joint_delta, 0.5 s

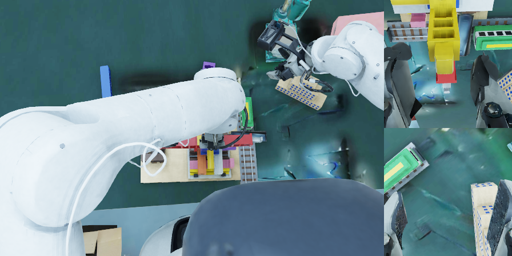R joints 9 -43 -14 -80 -3 -17 48, 550 -206 223, 32 38 -87, 77 -64 0, 66. L joints -46 -95 48 -93 154 22 40, 367 -10 252, 2 -2 -100, 100 -5 2, 41. Camera 170 52 1050, 26 -2 -97, -7 -100 0

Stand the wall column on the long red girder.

R440419530528479576485501 L500500500500500500500501
